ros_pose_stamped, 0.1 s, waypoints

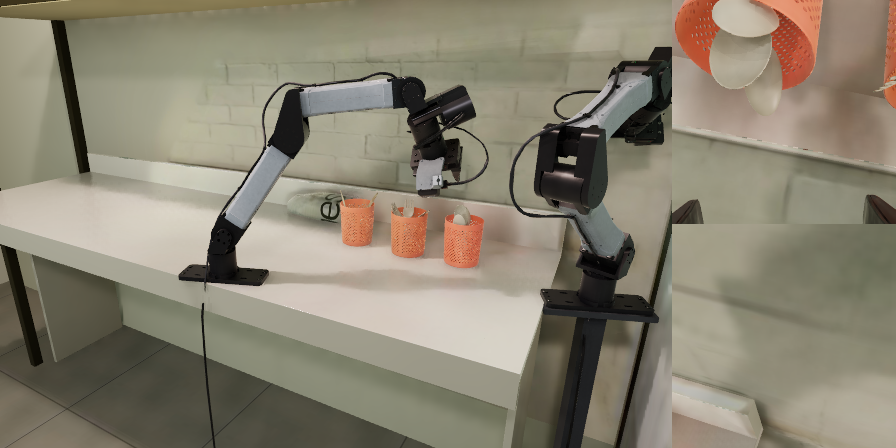R 193 -447 306, 85 -1 -53, -2 -100 -1, 98. L 137 -90 219, 55 -31 -77, 24 95 -21, 57. Camera -943 -29 478, 93 16 -33, 17 -99 -1
right_pose: {position: {x: 0.1925, y: -0.4471, z: 0.3057}, orientation: {x: 0.875, y: -0.008, z: 0.483, w: 0.001}}
right_gripper: {position: 0.0979}
left_pose: {position: {x: 0.1369, y: -0.0904, z: 0.2192}, orientation: {x: 0.084, y: 0.938, z: -0.140, w: 0.307}}
left_gripper: {position: 0.0572}

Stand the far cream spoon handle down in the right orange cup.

finished: true
